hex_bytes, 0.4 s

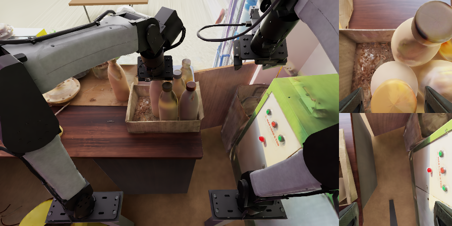R 225 291 402, 11 91 41, 99 -7 -10, 73. L -48 370 453, -1 86 51, 100 0 2, 59. Camera 568, -1 78 62, 100 2 0

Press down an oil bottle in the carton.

8008008008008008003F78788087277F58207F062F
